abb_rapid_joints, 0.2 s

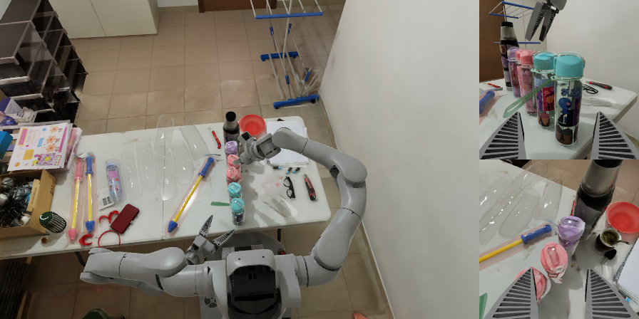R joints 23 -41 -90 -98 131 -54 -45, 598 -19 272, 41 27 -87, 55 -84 0, 82. L joints 7 77 153 -122 -18 -44 49, 320 95 142, 76 -60 -24, -62 -78 1, 115. Camera -167 40 1472, 53 -3 -84, -8 -100 -1
T_ROB_R: MoveAbsJ [23.3,-41.1,-89.8,-98.4,131.0,-54.1,-45.0], vmax, fine, tool0;
T_ROB_R: g_MoveTo 82.0;
T_ROB_L: MoveAbsJ [7.1,77.0,152.9,-122.3,-18.2,-44.0,49.3], vmax, fine, tool0;
T_ROB_L: g_MoveTo 114.6;

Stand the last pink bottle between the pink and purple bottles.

T_ROB_R: MoveAbsJ [23.8,-46.3,-89.3,-103.1,131.6,-55.1,-45.1], vmax, fine, tool0;
T_ROB_R: g_MoveTo 83.5;
T_ROB_L: g_MoveTo 114.8;
